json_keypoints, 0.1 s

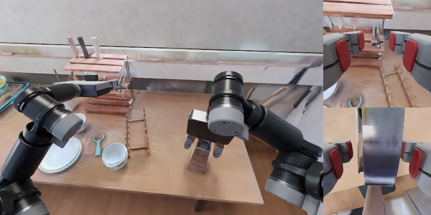R 424 -178 134, 18 -8 -98, -37 -93 1, 106. L 680 246 306, 86 -8 -51, -9 -100 0, 60. Base. Camera 78 -1 741, 71 0 -71, -1 -100 0
{"right": {"points": [402.2, -168.2, 251.8, 446.7, -119.1, 133.6, 400.3, -236.2, 134.6]}, "left": {"points": [577.3, 255.8, 367.2, 676.2, 206.7, 305.6, 683.6, 286.2, 305.8]}, "base": [0.0, 0.0, 0.000]}

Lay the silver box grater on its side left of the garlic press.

{"right": {"points": [402.1, -169.1, 249.2, 446.8, -119.9, 131.1, 400.3, -237.1, 132.0]}, "left": {"points": [577.4, 255.7, 367.3, 676.4, 207.9, 305.5, 683.5, 284.7, 305.7]}}
